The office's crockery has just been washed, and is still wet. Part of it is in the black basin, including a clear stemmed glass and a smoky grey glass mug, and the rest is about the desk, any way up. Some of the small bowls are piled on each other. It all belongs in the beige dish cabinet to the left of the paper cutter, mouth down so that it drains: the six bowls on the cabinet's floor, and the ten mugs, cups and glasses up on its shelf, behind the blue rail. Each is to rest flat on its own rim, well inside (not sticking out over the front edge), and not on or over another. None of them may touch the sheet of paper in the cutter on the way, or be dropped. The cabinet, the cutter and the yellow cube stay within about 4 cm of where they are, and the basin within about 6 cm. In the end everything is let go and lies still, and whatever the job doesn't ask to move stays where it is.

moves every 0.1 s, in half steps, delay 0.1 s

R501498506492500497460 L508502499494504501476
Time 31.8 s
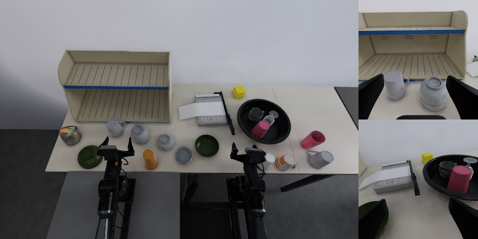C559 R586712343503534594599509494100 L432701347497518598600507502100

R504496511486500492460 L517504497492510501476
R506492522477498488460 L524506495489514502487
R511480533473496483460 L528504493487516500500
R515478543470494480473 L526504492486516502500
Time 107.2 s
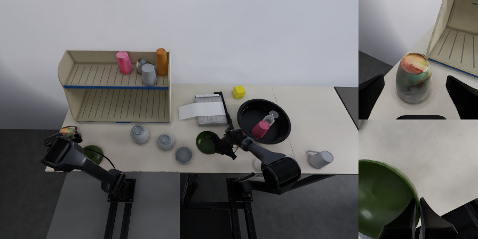C559 R557735344483598513574522437006 L350728361459545579589501545099

hold
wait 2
L492510514
L483518527
L478526536
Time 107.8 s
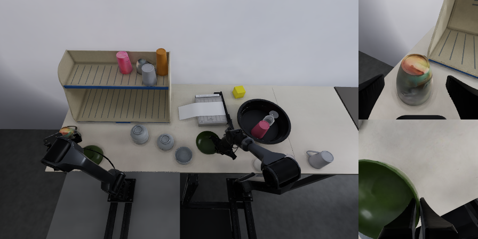C559 R557735344483598513574522437006 L349729362459545580589500546099

L477530538
L481532533
L483530530
L487526525
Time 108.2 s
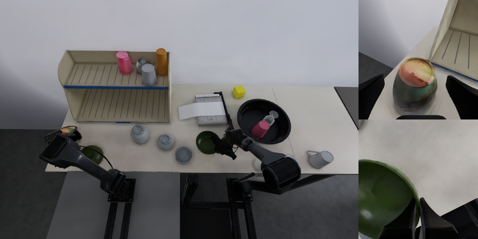C559 R557735344483598513574522437006 L346733368459544580589499546099

L488524523
L491520518
L493518512
L497512508
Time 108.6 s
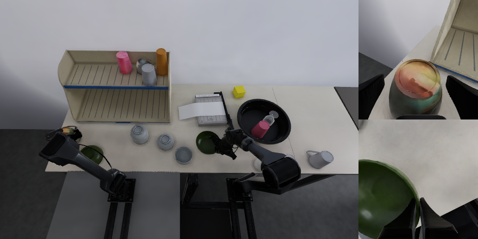C559 R557735344483598513574522437006 L344736372459544580589499546099

L499508502
L500506500
L502504501
L503504500496502502460
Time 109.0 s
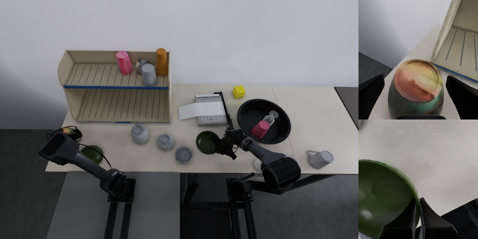C559 R557735344483598513574522437006 L343737373459544580589499546099

L501504498496502502460
L501504498497502500460
L500504500497500500460
L500502500497500500460
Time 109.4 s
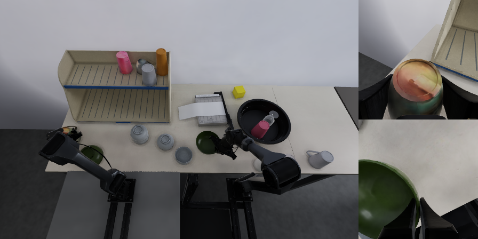C559 R557735344483598513574522437006 L343737373459544580589499546069

L501502498497500500460
L501484498499502502490
L502466501
L502444501
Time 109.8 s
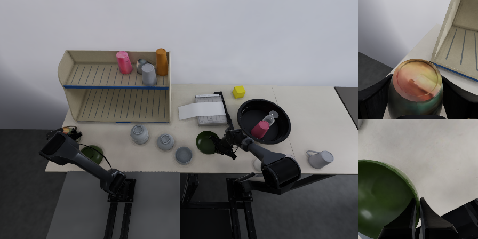C559 R557735344483598513574522437006 L343737373459546579589500546069

L500422503503500502490
L498428506509500504490
L498442509512500504490
L497460510510500503490
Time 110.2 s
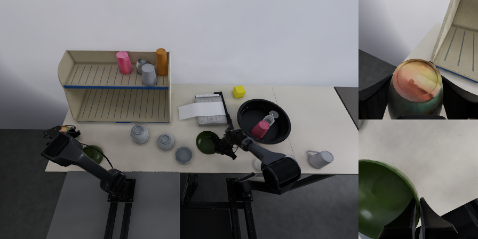C559 R557735344483598513574522437006 L344732372459549577589502546069

L498468509510500503490
L498468509509502504490
L497466510509502504490
L498470509509502504490
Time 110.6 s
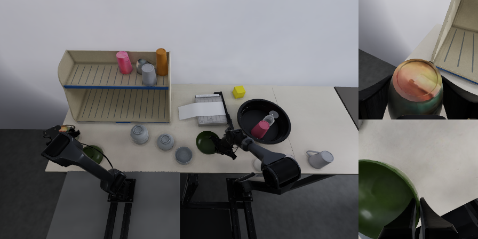C559 R557735344483598513574522437006 L344731372459548577589501546069

L498476509508500503490
L498484506506500502490
L498492503
L497498500
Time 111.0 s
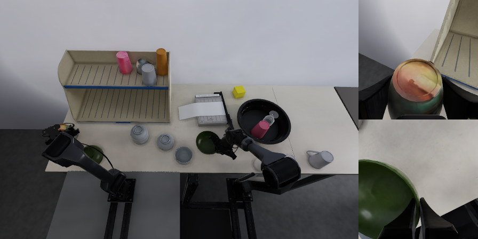C559 R557735344483598513574522437006 L344728373459545579589501545069

hold
hold
hold
R490498503505502504495 L501482506496498505490
R481494506511504508495 L506464512493498510490
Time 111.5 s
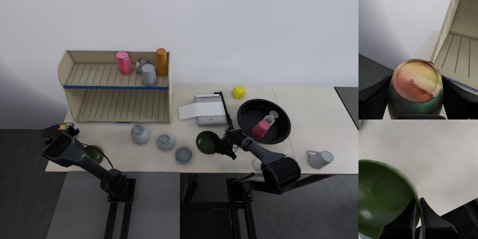C559 R557734344483598514574522437006 L344727373459545579589501546069

R474492508514506511495 L513442517488496516490
R470490510516506512495 L517432520485494521490
R470490510517506515495 L520428517483492520490
R467490511517506515495 L523432512483492520490
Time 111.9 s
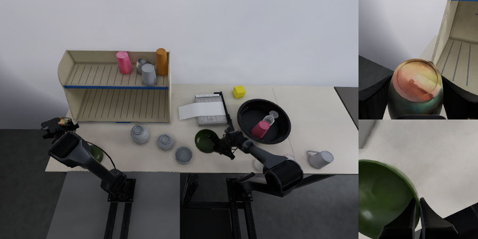C559 R554733346480596521572529437006 L345716377453543577588511547069

R470490510517506515495 L528434509483490517490
R470490510517506515495 L530434507483490517490
R473490510514506515495 L534436508483490513490
R472490511514506515495 L536434509483492510490
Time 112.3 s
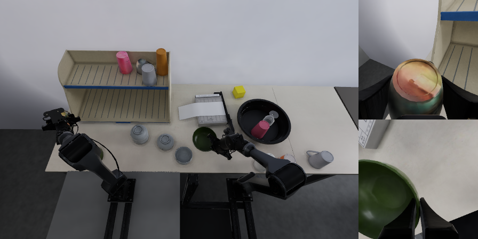C559 R550731347474592530568539438006 L350704379445544571584523550069

R473488510514506515495 L538436513482492504490
R473488510514506515495 L541438518480492500490
R474488508514506515495 L541448528479496492490
R473488510514506515495 L540456537479498485490
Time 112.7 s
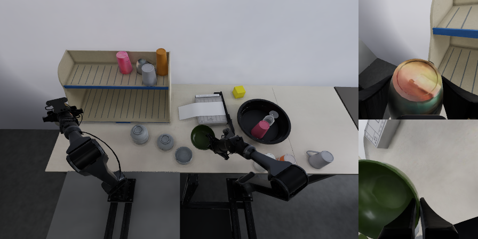C559 R547730348469588536564547439006 L355694382442546567581529551069

R476488509514504515495 L542462544478504479490
R474486511512504514495 L546464549481510476490
R476486509513504512495 L548470550482516477490
R476486509515504513495 L550476550485520477490
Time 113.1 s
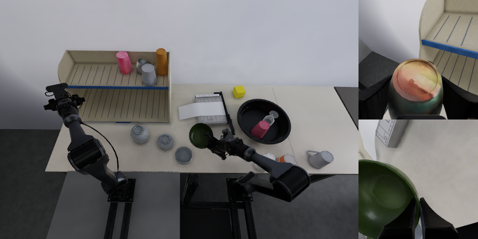C559 R543728350464583543559556441006 L362682391448557563584524548069

R478486509514504515495 L556480552487522478490
R480486510515502513495 L558482553488526479490
R477484511515502513495 L558484556490528480490
R477484511514502515495 L557486557491530481490
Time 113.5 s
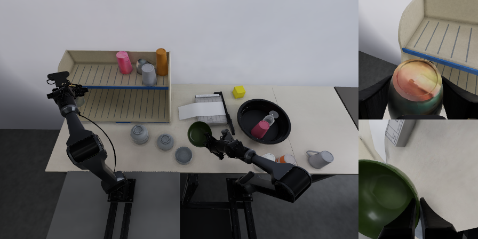C559 R540726351460578549553563443006 L370676400462565566592515537069

R477484511514502515495 L554490562493530485490
R478482509515500513495 L551492565497530488490
R478482509514500515495 L548496570500530490490
R478482509514502515495 L544498572502530491490
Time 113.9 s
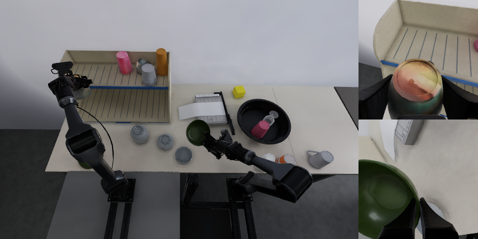C559 R537724352455572554548570447006 L378672411478567571597507523069

R480484510514502515495 L541500575503528492490
R480482510514502515495 L539502576505528494490
R480482510511502516495 L539506576506526495490
R478484509511502516495 L539508576508526496490
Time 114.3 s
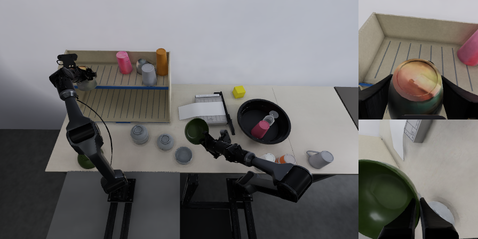C559 R534722353451565558542576451006 L383670424491564576599502510069

R478484509511502516495 L540510577510524497490
R480486507512500514495 L540512577510524497490
R481488509512500514495 L540514577510524497490
R480488507512500514495 L540514574511524498490
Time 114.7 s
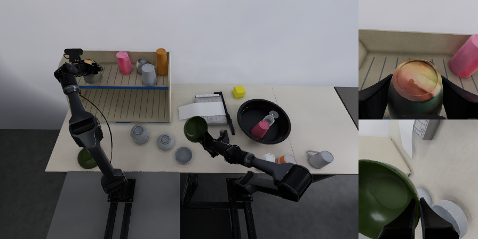C559 R531718355447557563535582455006 L388671437501558581600500499069

R480488507512500514495 L540516567511522498490
R480486507510500513495 L541518563511520498490
R482486507509500514495 L538518556511520498490
R482486507509500514495 L535516551511518498490
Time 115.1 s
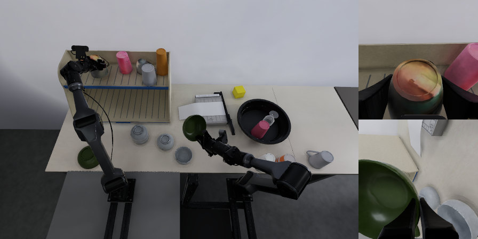C559 R529716356444550566530586459006 L392673448509552585599499490069

R481486506511500516495 L532516541510516500490
R481486506512500514495 L529514534507514500490
R481484506512500514495 L527516527507512500490
R482484507509500514495 L525516523506510499490
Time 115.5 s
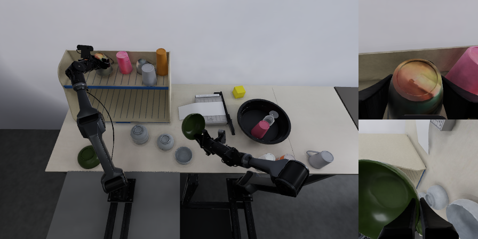C559 R526713357440541568522591464006 L396677456516547587598499482069

R488490506506500512495 L519512514504508501490
R490492503506500509495 L513516510502506501490
R489494502507500508495 L511516506
R489494502507500508495 L509522504497504500490
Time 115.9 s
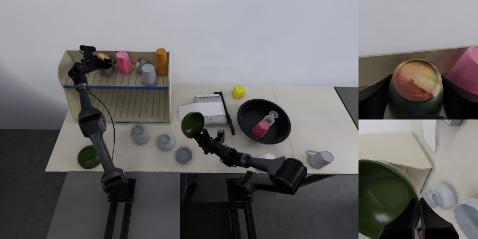C559 R524711358438535570516593467006 L398678458519544588598500479069

R490494503505500506495 L509522502496504499490
R492492504506500509495 L510518500496504499490
R490490503507500510495 L511518498
R490490503507500510495 L511516498
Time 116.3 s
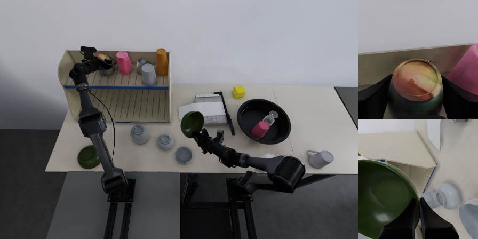C559 R523710358437531571512594469006 L398680459519545587598500479069

R493494500505498506495 L511516498497506500490
R496498499 L510516497496506499490
R497502498 L510516497496506499490
R497504498 L510516497496504499490
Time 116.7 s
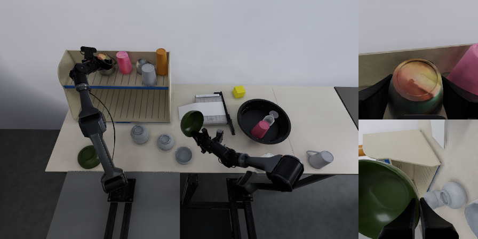C559 R522708359436528571509595471006 L398680459519544588598500479069

R497504498 L510516497496504499490
R498502499 L508516496496504499490
L507516498
L507514498
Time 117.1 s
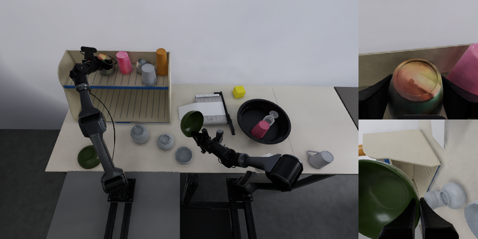C559 R522709358436527571509596472006 L399680459520544588598500478069

L504514498
L504514498
L504512498
L504512498
L504512498
L504510498
L503510500
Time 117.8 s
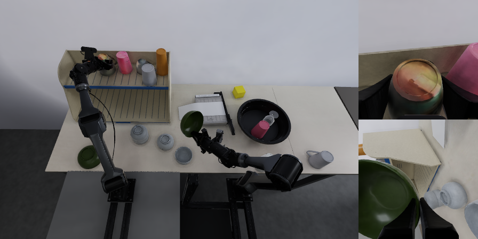C559 R522709358435527571509596472006 L399680459520544588598500478069

L503510500
L503508500
L502508501497500500531
L502508501497500500531
L499504502500500500525
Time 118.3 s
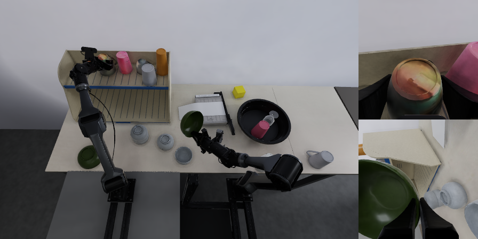C559 R522709358435527571509596472006 L400681458521545587597499476083

L492492504504496501506
L488484503504496501500
L488482503506496502500
L490480503506496502500
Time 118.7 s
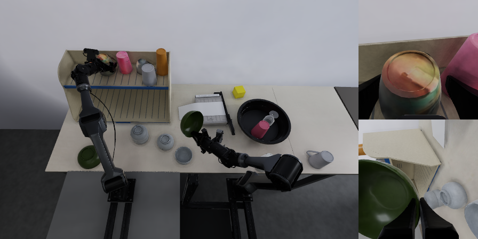C559 R522709358435527571509596472006 L401684458522547585597499475098

L486472485503496500500
L482460467
L482456444495496494500
L483456428490496490500
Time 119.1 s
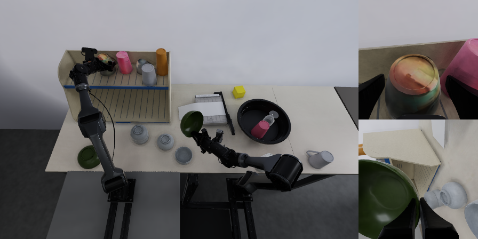C559 R522709358435527571509596472006 L399680456521546586597499477098

L507470420482498484500
L527484420477498478500
L550500425473500473500
L563510432469500472500
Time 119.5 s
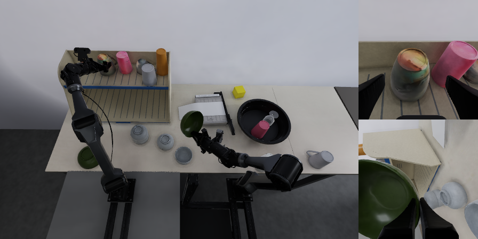C559 R522709358435527571509596472006 L398674446521550584598491480098

L569518437469502472500
L577522440469502472500
L580524442469502472500
L580524445469502472500
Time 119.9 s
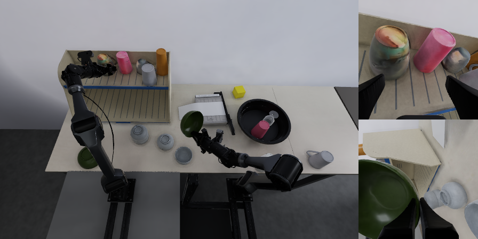C559 R522709358435527571509596472006 L409675435530559575595472485098

L579522444469502475500
L579524444469502475500
L579524444469500477500
L578524445469500477500
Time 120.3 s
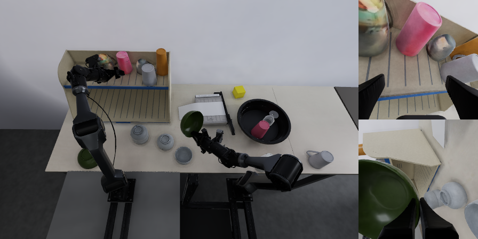C559 R522709358435527571509596472006 L420678428538565566590458490098

L579524447471500476500
L579526447471500476500
L580526449471498476500
L583526452471498476500
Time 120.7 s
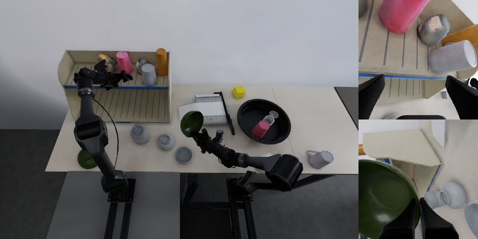C559 R522709358435527571509596472006 L433682419545569556584445500098

L583524452472498474500
L584524453473498475500
L582526453472498474500
L582524453472498474500
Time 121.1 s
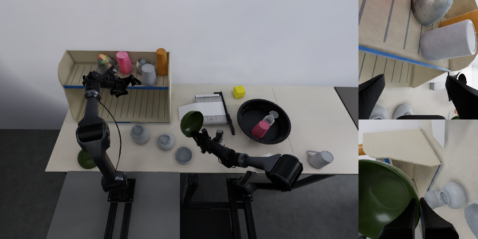C559 R522709358435527571509596472006 L445686412553571547576436511098

L580524455472496474500
L582524453471498476500
L580522455471498476500
L580522455472498477500
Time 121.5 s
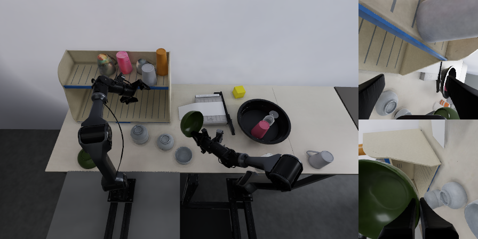C559 R522709358435527571509596472006 L458691406561570537567430523098

L580522455471496476500
L580520455471496476500
L581520458471496476500
L580518459471496476500
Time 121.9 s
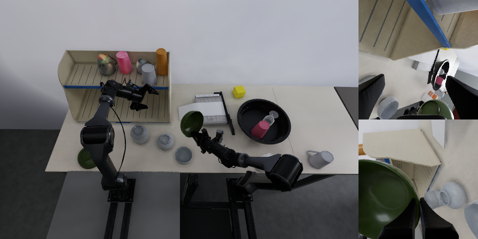C559 R522709358435527571509596472006 L470695399568568527558427536098

L581520458469496477500
L579520457469496477500
L579522457468496479500
L578524455468496479500
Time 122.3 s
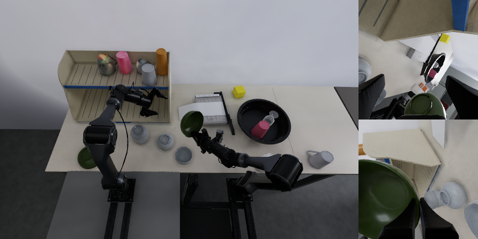C559 R522709358435527571509596472006 L483698392575563519549428549098

L553518469476498485500
L547518470477498488500
L546518472477498488500
L548520468477498488500
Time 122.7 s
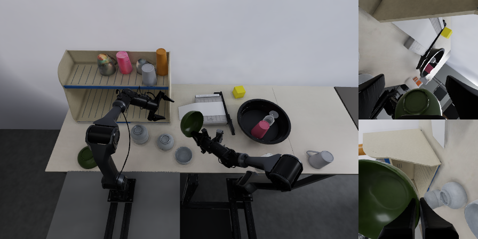C559 R522709358435527571509596472006 L491700388579560514542430558098

L535516476482498491500
L527514480483498493500
L525514483485498494500
L526514482485500494500
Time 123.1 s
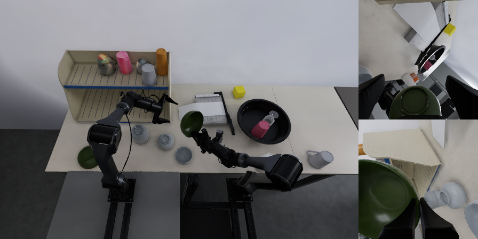C559 R522709358435527571509596472006 L497702385581557511538434564098

L524514481485500494500
L521512481488500493500
L520512483488500493500
L519512484489500494500
